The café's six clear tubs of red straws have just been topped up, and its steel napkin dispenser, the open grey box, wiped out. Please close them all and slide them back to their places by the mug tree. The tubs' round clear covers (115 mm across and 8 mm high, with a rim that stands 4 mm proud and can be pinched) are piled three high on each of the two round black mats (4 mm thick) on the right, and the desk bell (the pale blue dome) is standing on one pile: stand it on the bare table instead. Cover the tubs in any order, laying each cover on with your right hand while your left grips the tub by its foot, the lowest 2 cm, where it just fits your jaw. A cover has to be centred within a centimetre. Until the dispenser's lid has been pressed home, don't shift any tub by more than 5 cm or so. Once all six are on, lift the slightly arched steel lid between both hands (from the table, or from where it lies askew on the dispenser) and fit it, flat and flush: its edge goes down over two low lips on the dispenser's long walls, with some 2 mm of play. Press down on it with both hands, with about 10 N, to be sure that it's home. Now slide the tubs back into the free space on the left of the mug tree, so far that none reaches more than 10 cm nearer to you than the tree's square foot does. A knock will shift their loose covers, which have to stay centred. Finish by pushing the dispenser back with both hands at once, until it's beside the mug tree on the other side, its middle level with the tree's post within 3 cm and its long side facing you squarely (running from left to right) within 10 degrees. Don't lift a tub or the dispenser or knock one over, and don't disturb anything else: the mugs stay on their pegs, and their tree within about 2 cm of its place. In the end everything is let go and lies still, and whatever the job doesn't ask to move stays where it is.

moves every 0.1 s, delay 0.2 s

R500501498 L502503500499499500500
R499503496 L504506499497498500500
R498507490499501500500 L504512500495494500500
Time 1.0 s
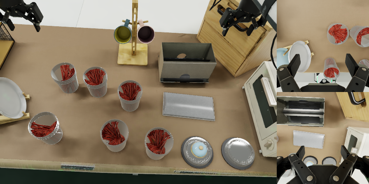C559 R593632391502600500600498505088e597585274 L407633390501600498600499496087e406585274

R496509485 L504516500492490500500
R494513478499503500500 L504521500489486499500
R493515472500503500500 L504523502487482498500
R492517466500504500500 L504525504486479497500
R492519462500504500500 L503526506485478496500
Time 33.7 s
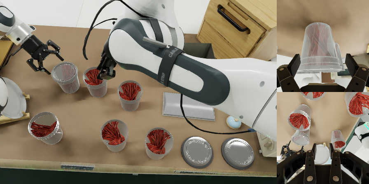C559 R472644354453588498507501400035e580584262 L417691395562571468549496587087e399605306

R539500486499494499500 L513468496503509515500
R541500486499494499500 L522473496506512518500
R541503486499494499500 L527479497509513521500
R540506486499494499500 L529485499511513522500
R539510486499494500500 L529488498513512521500
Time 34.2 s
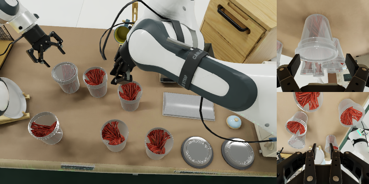C559 R485644348454589495514501401035e588581255 L421680396549581468559497581087e403601302

R538514487499495500500 L527490496514512520500
R537516487499495500500 L525491495515512519500
R536518488499495500500 L524490494515512519500
R534518489499495500500 L524490493516511518500
R534518490500495500500 L524490493517511518500
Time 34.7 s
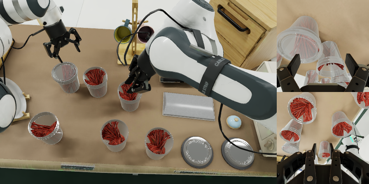C559 R498650343455589491521501402035e594580249 L436678399523595478574498567087e412596295

R533517490500495500500 L522491489518512517500
R533517491500496500500 L519492485519512516500
R533516491500496500500 L515494478520512514500
R533516492501496501500 L511495472520511513500
R532516492501496501500 L507497464521511513500
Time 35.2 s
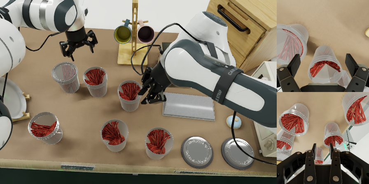C559 R509660338456589487528499404035e599579245 L448676399501600499586499551087e416590284

R532516493501496501500 L505497459521511512500
R532516493501496501500 L504498455522512511500
R532517494501496501500 L503499453523512509500
R532517494502496500500 L502499453523512508500
R532517495502496500500 L502500452523512507500
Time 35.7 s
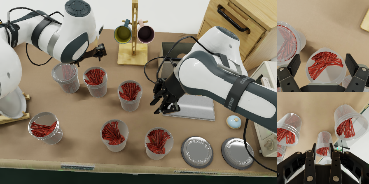C559 R521668333457589483534499406035e604580240 L455677391489596527594501534087e413584268

R533516495502496500500e506501487 L503499453524512506500
R534516496502496499500e505502488 L504499455524512505500
R534516496502496499500 L502498457524512504500
R533517495502495499500 L500498460523511503500
R533517495502495499500 L498497466520509502500
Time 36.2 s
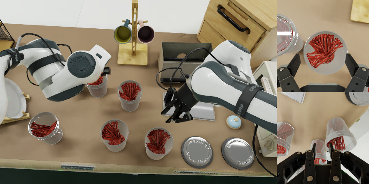C559 R532677328457588480539499408035e606580237 L460680377490582556599502515087e407582251

R535517496502495499500 L496496471518507501500
R537517497502495498500 L494494479514504500500
R537517497503495498500 L493493485511502500500
R537517497503495498500 L492492492508499499500
R537517497503495498500 L491491497506498499500
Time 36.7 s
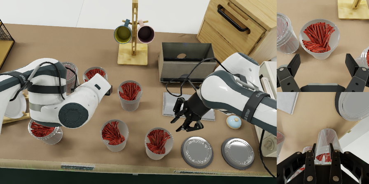C559 R543686323457587477545499411035e608581234 L463681366498569573600502501087e405582239

R536518498503496498500 L491492500504497499500
R534517499502496498500 L491492502503497499500
R527512502502497497500 L491492502503497499500
R522510504502497497500 L491493502503497499500
R519510506503498497500 L493493501503498499500
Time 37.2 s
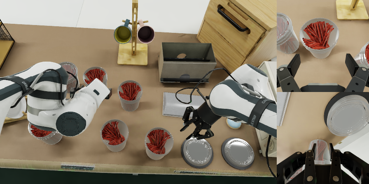C559 R553695319458587475550500413035e610581233 L463681364499566575600502500087e405583236

R518510506502498497500 L495495500
R516507507502499497500 L498497499
R515506509502499497500
R513506510502499497500
R513506510502499497500
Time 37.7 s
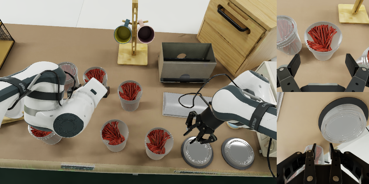C559 R556699317458587475552500414035e610581233 L461679364498564576600500502087e405583234

R513506510501499497500
R511507511501499497500
R510508512501499497500
R509506513501499497500
R508503513501500497500
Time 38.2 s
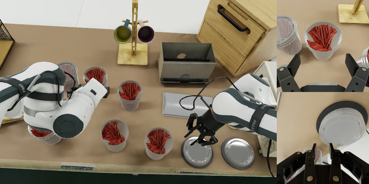C559 R558702316458587475553501415035e610581233 L461679364498564577600500502087e405583234

R507500513
R507498512
R506498512
R506498512
R506498511
R505498509
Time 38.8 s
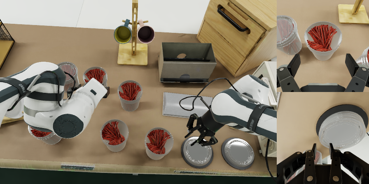C559 R559704316459588476553501415035e610581234 L461679364498564577600500502087e405583234

R503499506
R502499503
hold
hold
R500499498
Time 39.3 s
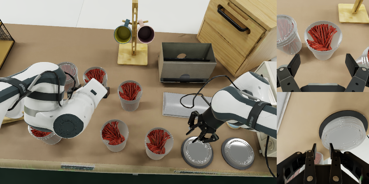C559 R560703319461589477553501415035e609581236 L461680364498564576600500502087e405583234

R499499497
R499499497
R499499498
R499499498
hold
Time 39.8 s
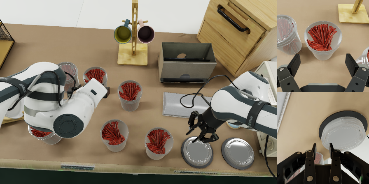C559 R561704319461589476553500415035e609580236 L461679364498564576600500502087e405583234

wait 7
R499502499
R499505499
R500509498
R500512498
R500514498
R500516499500500500500
R500515501
R499515502
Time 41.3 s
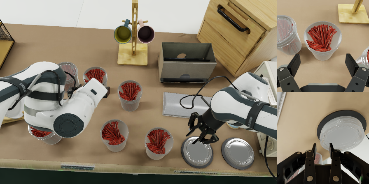C559 R561704318461589475553499415035e609580236 L461679364498564576600500502087e405583235

R499514502
R498513503
R498511503
R497509503502499501465
R497509503502499501465
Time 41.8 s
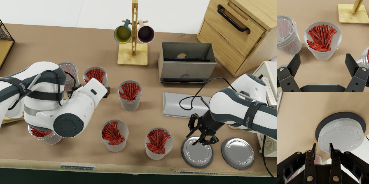C559 R561707317462589474552497415035e608580238 L461679364498564576600500502087e405583235

R497508503502499501466
R497508503502499501483
R497508502502499501491
R498508501501500501492
R500508501500500501492
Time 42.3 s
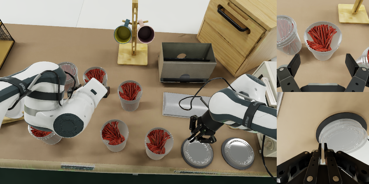C559 R561707318462589474553498415009e608580238 L461679364498564576600500502087e405583235

R500508500
R501508500
R501508500
R501508500
R501508500
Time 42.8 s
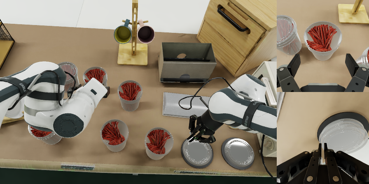C559 R560707318461589475553499415009e608580238 L461679364498564576600500502087e406583235

R501506500 L500503502
R501505500 L500507503
R499500503 L500516505
R497495505500501500492 L500525507
R491486514500503500492 L500533510
R486477521500504500492 L500539512
R480470529500506500492 L502538513
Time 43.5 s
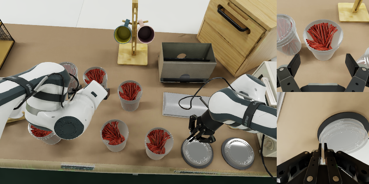C559 R560707319461589475553500415009e608580238 L460683365499564577600502500087e406583238

R476466532499507500492 L503536514
R476468529497507500492 L503530514
R476469529496508500492 L502526514
R475471531496508499492 L501523514
R474471533496508499492 L501523514502497500500
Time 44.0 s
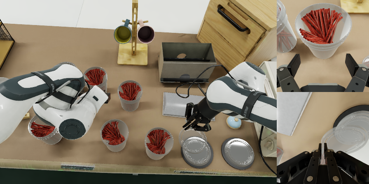C559 R554697329459589481548503412009e607580240 L460696368500565576600501500087e410582251

R479476526496506499492 L501517511502497500500
R479476526496507499492 L502517511
R478475528496507500492 L502516511
R476471531496508500492 L502516512
R479475526496507500492 L502513511
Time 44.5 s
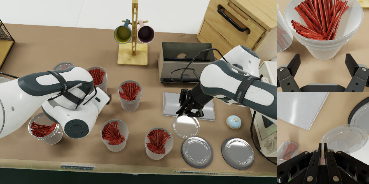C559 R547689340458589485540503409009e603580245 L460704371499565576600502500087e412583260

R479475527496507499492 L502512512
R477474528495507499492 L502511513
R475472532496508500492 L501511514
R479476526496506500492 L501509512
R479476527496506500492 L500509512
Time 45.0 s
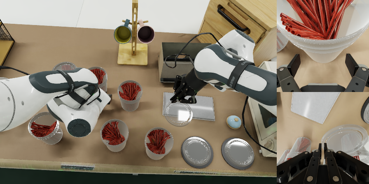C559 R541682350456589488534503406009e600580250 L460708373498565576600502500087e414584266

R478475528496507499492 L499509512
R475471532496508499492 L499509513
R479476525496507500492 L499507512
R477477526496507500492 L499506511
R475478527496508500492 L499505511
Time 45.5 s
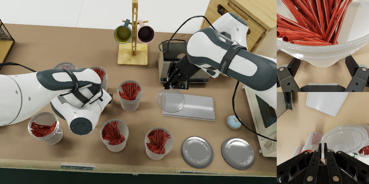C559 R534674361455589491527504404009e596580256 L461712376498565576600502500087e415585271

R475479526496507500492 L498504509
R470480526496508500492 L498503508
R466483527496508500492 L498502506
R462488523496509499492 L498500506
R460493520496509499492 L498499506
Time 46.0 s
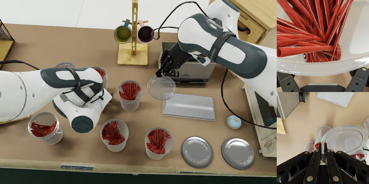C559 R524667372454589495518504402009e590582263 L461715379498565576600502500087e416586275

R456499518496509500492 L498498507
R454502519497510500492 L498498507
R452504520498510500492 L498499508
R462502517498509500492 L498499507
R462502516498509500492 L498499506
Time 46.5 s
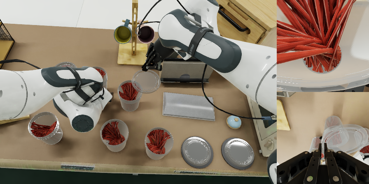C559 R510667378454589497509501400009e584585270 L461715380498565576600502500087e416587276

R461501517499510501492 L498499504
R456501518499510501492 L498499504
R463500515499509501492 L498499503
R461501516498509500492 L498499503
R459502517498509500492
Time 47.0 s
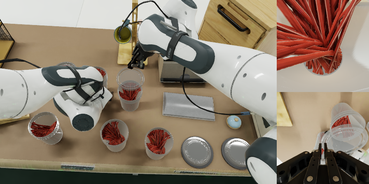C559 R495670383454589501500501400009e577589276 L461715381498565576600502501087e416587276

R455502519499510500492
R463501517499509500492
R464502517499508500492
R466501517499508500492
R464501518499509500492 L500500499500501500460
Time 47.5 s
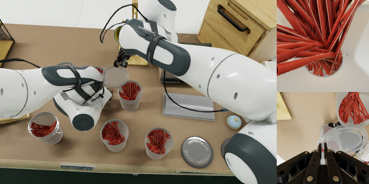C559 R481672387454589504492501400009e569594281 L460714382498564577600501502087e416587277

R463502518500509499492 L500500499500501500460
R472501515500507499492 L500500499499500500460
R476502515500506499492 L500501499499500500460
R481503514500506499493 L500501499499500500460
R484502514500506498500
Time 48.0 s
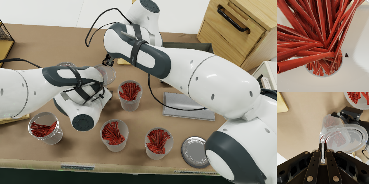C559 R469675391453588507484500401004e563600285 L461714382498564577600501502085e416587277

R486503512500505498500
R500500500500500500500 L500500500
R500500500
R503497500
R502496500
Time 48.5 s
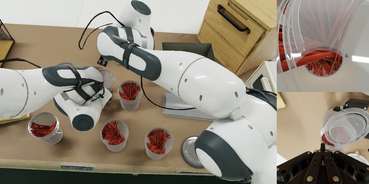C559 R464677393454588508482500402000e559604287 L461714382498564577600501502085e416587277

R502496500
R506496499500501500535
R509497498500502500535
R516499495500504500535
R521500491499505499521
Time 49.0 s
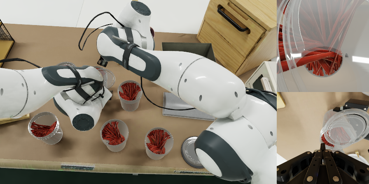C559 R464678393454588508482500402007e559604287 L461714382498564577600501502085e416587277

R522498489499505499508
R521495487499504499500
R516493489499503499500
R513492490499503499500
R510495492
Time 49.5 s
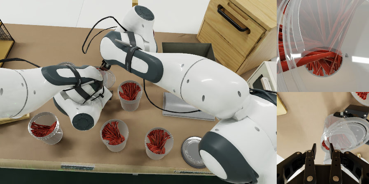C559 R467680392454588510479500402036e561602286 L461714382498564576600501502085e416587277

R509499494
R509502495
R508504495
R507504496
R506503496
